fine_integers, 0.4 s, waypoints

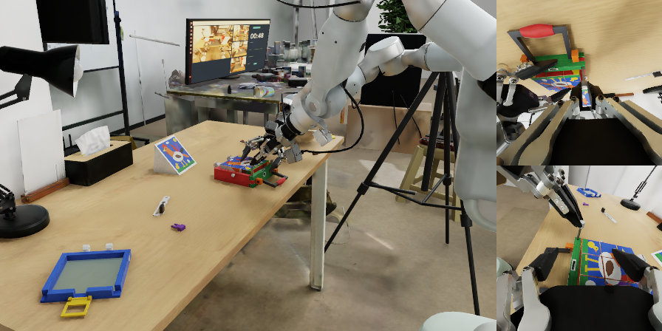R 610 14 52, 12 88 -45, 98 -3 19, 97. L 593 56 82, 71 -7 -70, 10 99 0, 10. Camera 121 1120 484, 40 -86 -33, -91 -42 0
60981,1365,5160,-15297,-16653,-11428,9734,59344,5619,8161,1193,23505,-518,997

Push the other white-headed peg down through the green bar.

60996,1363,5180,-15306,-16647,-11425,9801,59277,5562,7562,1188,23509,-537,0
